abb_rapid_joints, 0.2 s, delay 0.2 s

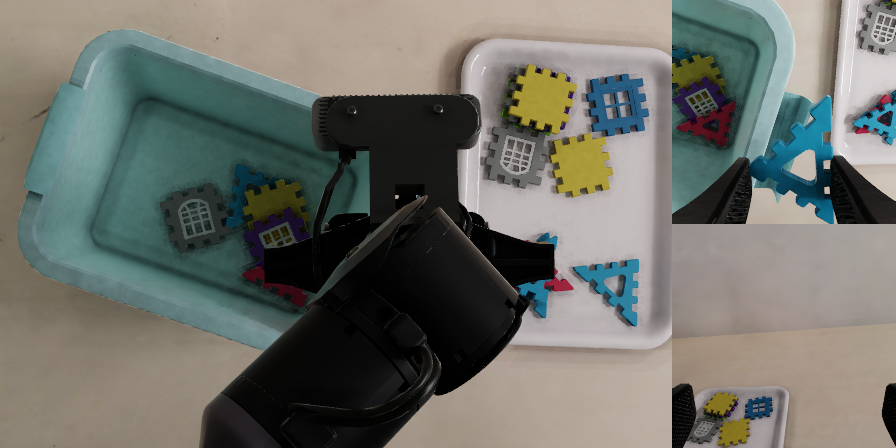R joints -3 -1 0 5 12 2, 188 -281 225, 99 11 -12, 9 -99 -12, 100. L joints -48 105 -86 1 67 -48, 279 22 165, 11 -10 -99, 4 -99 10, 42. Camera 264 103 729, 5 -6 -100, 3 -100 7
T_ROB_R: MoveAbsJ [-3.1,-0.9,0.1,5.1,11.8,1.5], vmax, fine, tool0;
T_ROB_R: g_MoveTo 99.8;
T_ROB_L: MoveAbsJ [-47.7,104.7,-86.2,0.6,67.0,-47.7], vmax, fine, tool0;
T_ROB_L: g_MoveTo 41.6;

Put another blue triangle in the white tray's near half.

T_ROB_L: MoveAbsJ [-55.2,112.2,-94.6,3.1,68.6,-53.6], vmax, fine, tool0;
T_ROB_L: g_MoveTo 35.0;
